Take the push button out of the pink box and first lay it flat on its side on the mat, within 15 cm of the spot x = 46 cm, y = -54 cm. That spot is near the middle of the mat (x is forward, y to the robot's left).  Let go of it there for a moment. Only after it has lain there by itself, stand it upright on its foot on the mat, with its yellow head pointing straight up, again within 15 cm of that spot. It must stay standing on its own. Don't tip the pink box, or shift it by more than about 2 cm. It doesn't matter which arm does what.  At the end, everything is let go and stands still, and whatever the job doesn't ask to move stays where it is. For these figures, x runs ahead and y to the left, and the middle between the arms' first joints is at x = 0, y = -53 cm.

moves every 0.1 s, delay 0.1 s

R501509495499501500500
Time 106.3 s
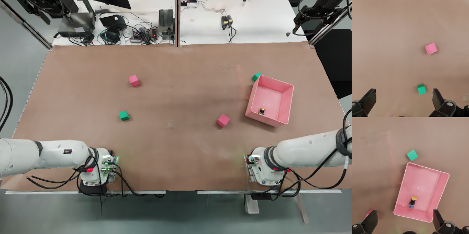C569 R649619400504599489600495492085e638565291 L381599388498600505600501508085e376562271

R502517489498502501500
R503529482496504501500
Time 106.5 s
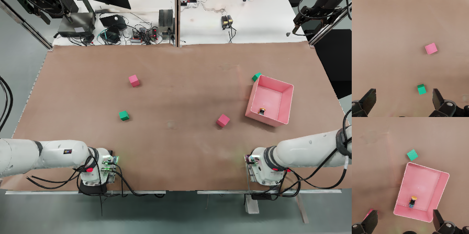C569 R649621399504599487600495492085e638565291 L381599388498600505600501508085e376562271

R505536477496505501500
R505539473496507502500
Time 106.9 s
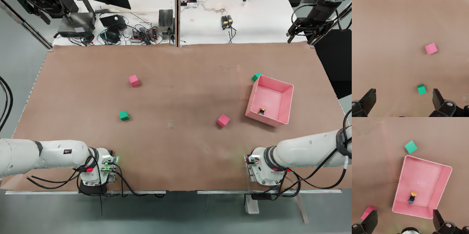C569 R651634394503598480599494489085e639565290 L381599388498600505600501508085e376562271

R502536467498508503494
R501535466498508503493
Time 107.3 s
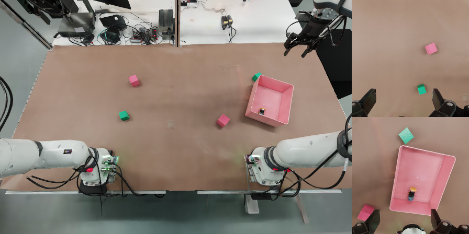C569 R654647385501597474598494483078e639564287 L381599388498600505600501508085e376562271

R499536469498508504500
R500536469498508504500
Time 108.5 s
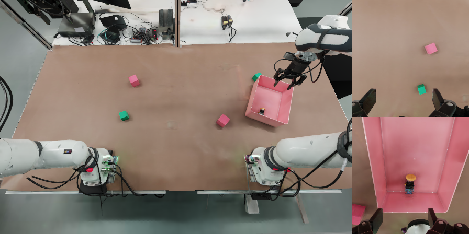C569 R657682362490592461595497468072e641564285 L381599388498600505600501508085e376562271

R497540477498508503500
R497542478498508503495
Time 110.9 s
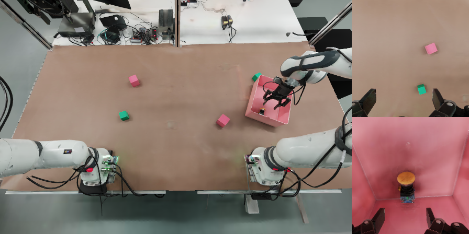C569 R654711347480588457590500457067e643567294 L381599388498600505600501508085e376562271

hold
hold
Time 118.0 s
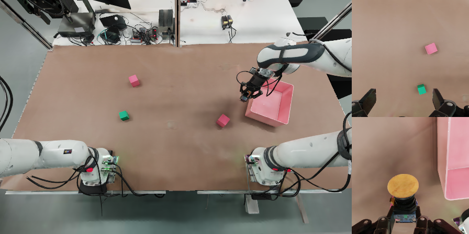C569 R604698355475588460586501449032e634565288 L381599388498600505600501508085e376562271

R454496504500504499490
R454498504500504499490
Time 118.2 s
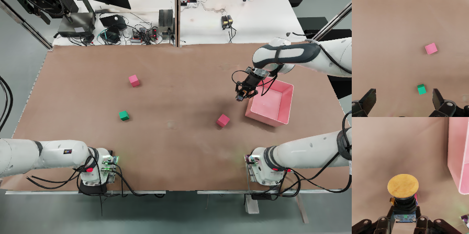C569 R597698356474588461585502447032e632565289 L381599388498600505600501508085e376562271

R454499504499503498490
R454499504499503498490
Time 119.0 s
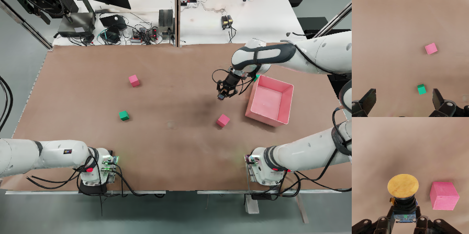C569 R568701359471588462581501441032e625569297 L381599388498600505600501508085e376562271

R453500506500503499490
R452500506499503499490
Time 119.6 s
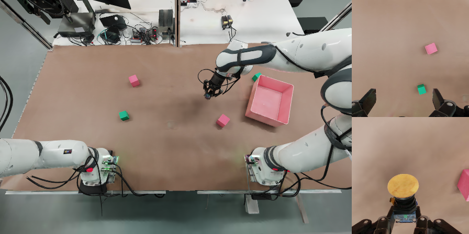C569 R547704362470588464578501437032e619574305 L381599388498600505600501508085e376562271

R452501506500503499490
R452502506500503499490
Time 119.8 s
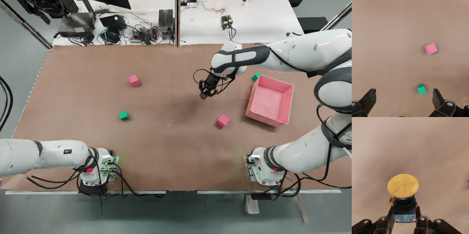C569 R540705363469588464576501436032e616576307 L381599388498600505600501508085e376562271

R453506507500503499490
R454510507
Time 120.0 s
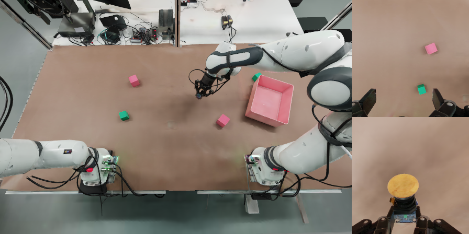C569 R533707363468588464575501434032e613579310 L381599388498600505600501508085e376562271

R462518506500502499490
R469525506
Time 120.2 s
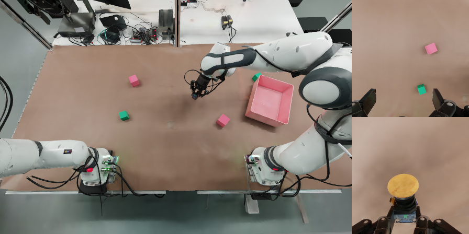C569 R526710364467588465574501433032e610582313 L381599388498600505600501508085e376562271

R481530504
R490530503
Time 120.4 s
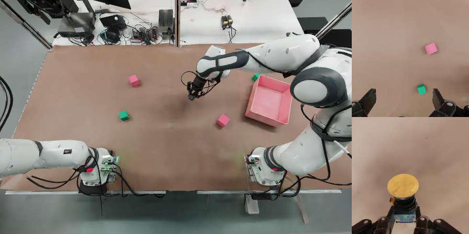C569 R522715364467588465574500433032e608586316 L381599388498600505600501508085e376562271

R495519502
R498513502
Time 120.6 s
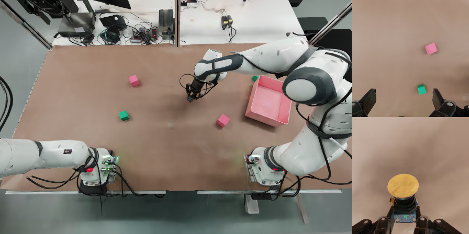C569 R522722365467587464573499432032e606589318 L381599388498600505600501508085e376562271

R498508502
R498506501
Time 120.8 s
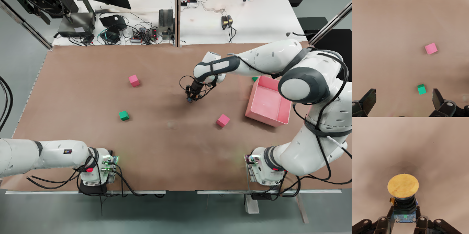C569 R522725365467587464572499431032e605591320 L381599388498600505600501508085e376562271

R498501500502498499490
R498501500502498500490
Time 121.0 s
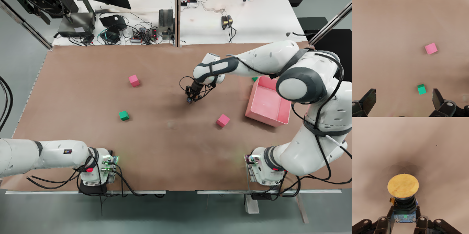C569 R522727365467587464572499431032e605593321 L381599388498600505600501508085e376562271

R498500500502497500490
R498498500502497500490
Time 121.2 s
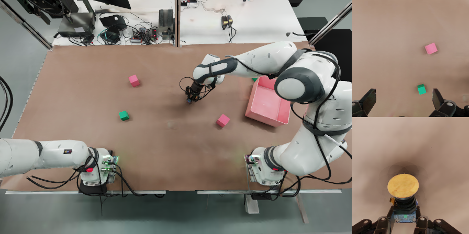C569 R522729365467588464572499431032e604593321 L381599388498600505600501508085e376562271

R497498500502497500490
R497498500502497500490
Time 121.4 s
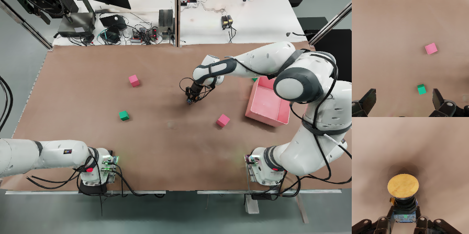C569 R522730365467588464572499431032e604594322 L381599388498600505600501508085e376562271

R497497500502497500490
R498497500502497500490
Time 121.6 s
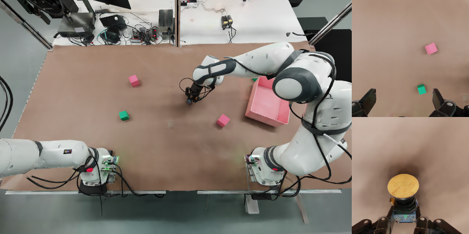C569 R522731365467588464572499431032e604595322 L381599388498600505600501508085e376562271

R498498500502497500490
R498500500502497500490
R498500500502497500490
R498500500502497500490
R498500500502497500490
R498500500502497500490
R498500500502497500490
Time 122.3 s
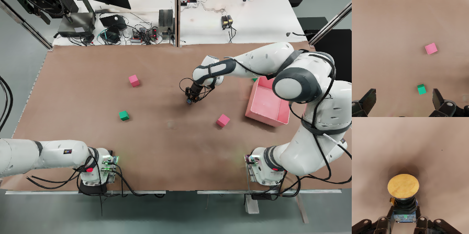C569 R522731365467588464572499431032e604595322 L381599388498600505600501508085e376562271

R498500500502498500490
hold
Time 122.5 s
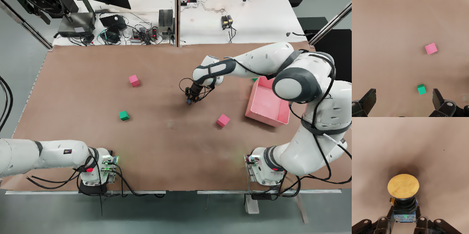C569 R522731365467588464573500432032e604595322 L381599388498600505600501508085e376562271

hold
hold
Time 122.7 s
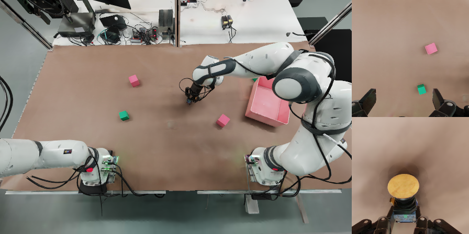C569 R522731365467588465573500432032e604595322 L381599388498600505600501508085e376562271

hold
R499500500501499499534
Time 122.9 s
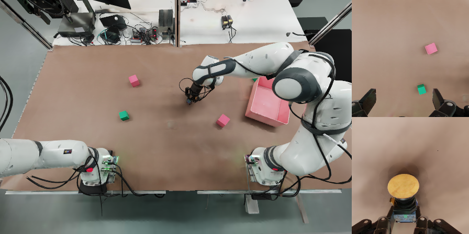C569 R522731365467588465573500432032e604595322 L381599388498600505600501508085e376562271

R499500500501499499534
R499500500501500499534
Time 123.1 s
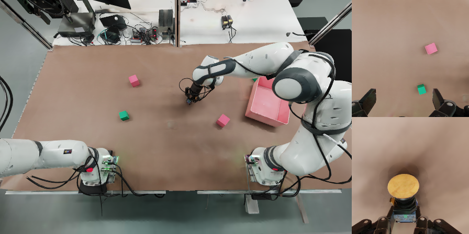C569 R521731365467588465574500432039e603595322 L381599388498600505600501508085e376562271

R500499499501500499526
R503496500500500499513
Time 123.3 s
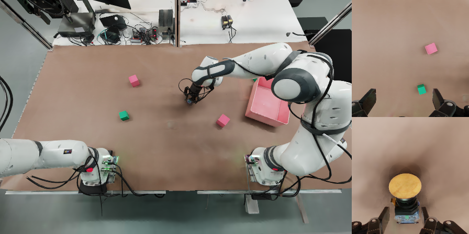C569 R520732365467588466574501433065e603595322 L381599388498600505600501508085e376562271

R505494501
R505494502
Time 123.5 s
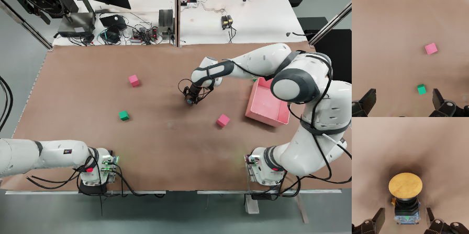C569 R520732365468588466574501433066e603595322 L381599388498600505600501508085e376562271

R505494501
R505494499
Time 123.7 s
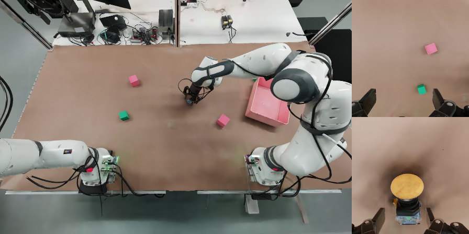C569 R520732366468588466574501433066e603595322 L381599388498600505600501508085e376562271

R504495497
R503495496
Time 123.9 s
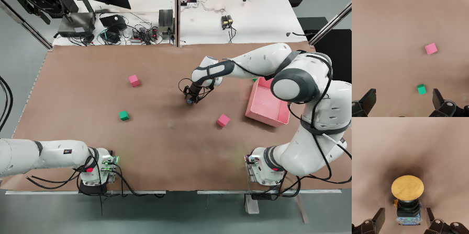C569 R521732366468588466574501432066e603595322 L381599388498600505600501508085e376562271

R503495496
R506488500498500500500
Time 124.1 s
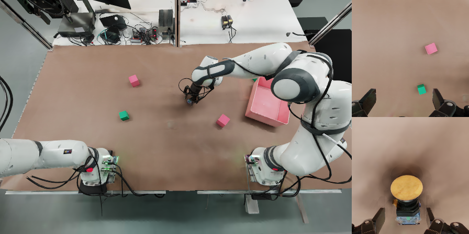C569 R521731366468588466574500432066e603595322 L381599388498600505600501508085e376562271

R509481505498500501500
R515475511494499506500
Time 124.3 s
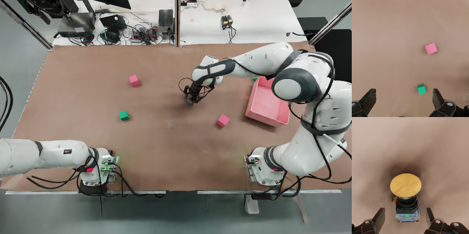C569 R522729366468588465574500432066e604594322 L381599388498600505600501508085e376562271

R518472515490499510500
R517474517488499513500
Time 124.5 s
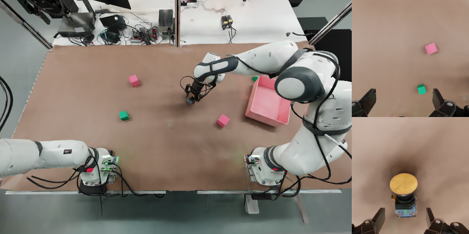C569 R526725367467586461574498433066e607593322 L381599388498600505600501508085e376562271

R512478518486499516500
R501487512490500514500
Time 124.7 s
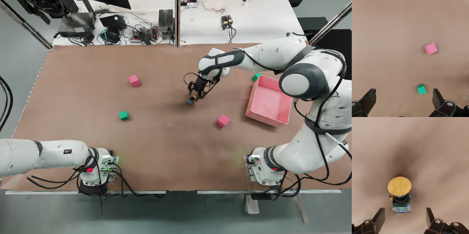C569 R531720370464582455574496433066e611592324 L381599388498600505600501508085e376562271

R491496507494500511500
R483504503498500508500
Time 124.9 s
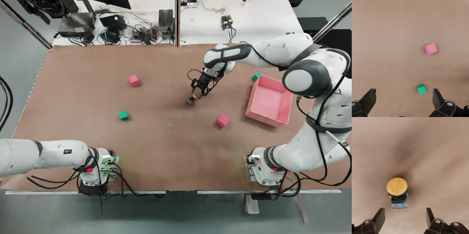C569 R534718372461578452574496433066e614593325 L381599388498600505600501508085e376562271

R479507499499500506500
R480507500499500506500
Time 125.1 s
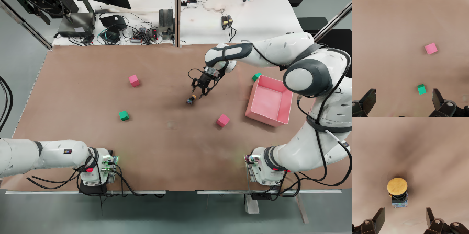C569 R533718371460578451575497434066e614593326 L381599388498600505600501508085e376562271

R482507502499500506500
R487507504500500505500
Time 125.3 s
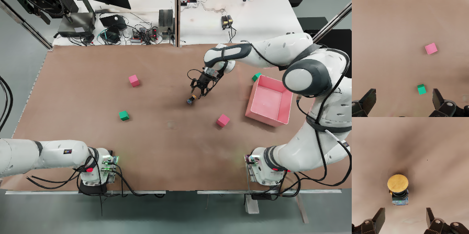C569 R530718371459576451575498434066e614594326 L381599388498600505600501508085e376562271

R492507505500500503500
R496504504
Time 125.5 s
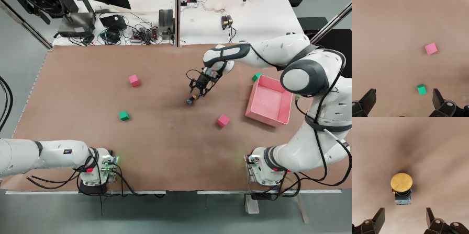C569 R529720371457575450575499434066e613596328 L381599388498600505600501508085e376562271

R498501503
R499498501
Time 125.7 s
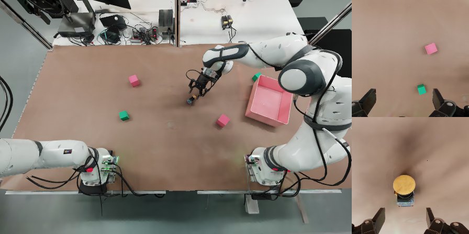C569 R528720372456575450575499434066e613596328 L381599388498600505600501508085e376562271

R500497500
R501498499
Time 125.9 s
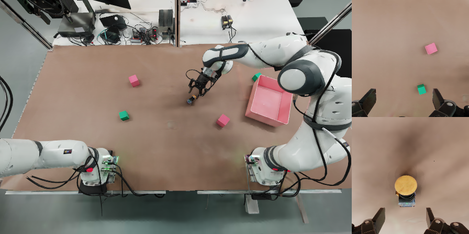C569 R528720372456575450575500434066e613597328 L381599388498600505600501508085e376562271

R502498498
R502498498
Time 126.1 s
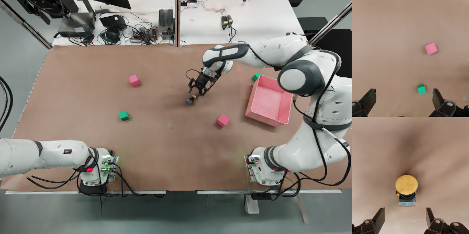C569 R528720372456575450575500434066e613597328 L381599388498600505600501508085e376562271

R502498499
R502498499
R502498499
R502498499
R498506494501502499500
R494512490
R492516487500503499500
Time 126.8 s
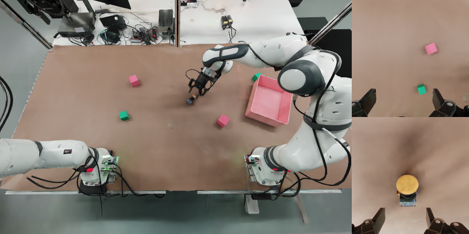C569 R527721372456575451574500433066e612597328 L381599388498600505600501508085e376562271

R491516486
R492515489
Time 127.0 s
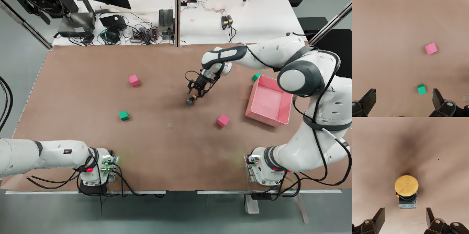C569 R526723370456576452574500432066e612597328 L381599388498600505600501508085e376562271

R493514492
R494513494
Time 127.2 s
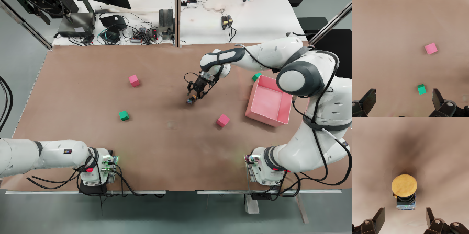C569 R525724368456576452574500432066e611597327 L381599388498600505600501508085e376562271

R494514495
R494514496
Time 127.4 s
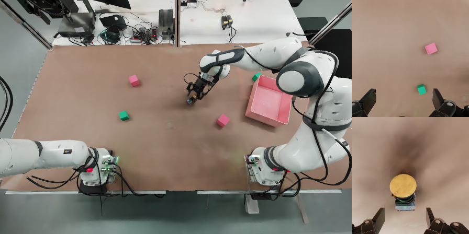C569 R525725367456576452574500432066e610597327 L381599388498600505600501508085e376562271

R493515496
R493514496
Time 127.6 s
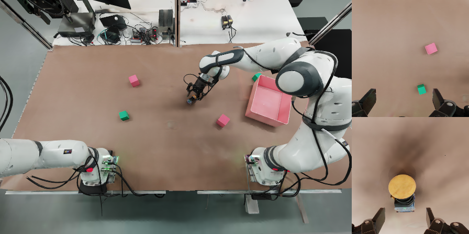C569 R524726367456576452573500432066e610597327 L381599388498600505600501508085e376562271

R494512497
R495510498
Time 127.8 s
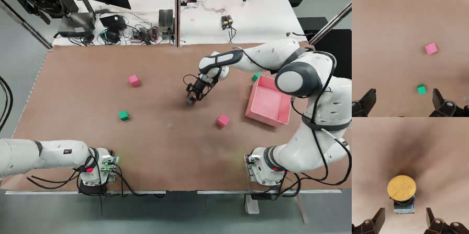C569 R524727366456576452573500432066e610598328 L381599388498600505600501508085e376562271

R496508499
R496507500
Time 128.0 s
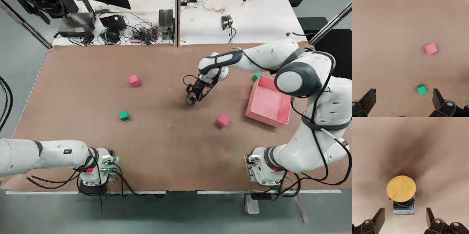C569 R524727366456576452573500432066e610598328 L381599388498600505600501508085e376562271

R497507500499501501460
R497505501499500501460
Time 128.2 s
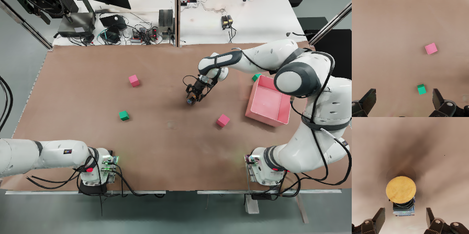C569 R523728366456576452573499432065e610598328 L381599388498600505600501508085e376562271

R498502502500500501460
R498500503500500501460
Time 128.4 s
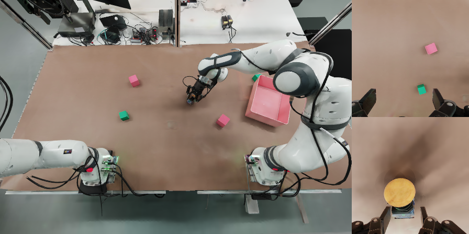C569 R523729365456576452573499431033e609599328 L381599388498600505600501508085e376562271

R499498503500500501467
R499498502500500501468
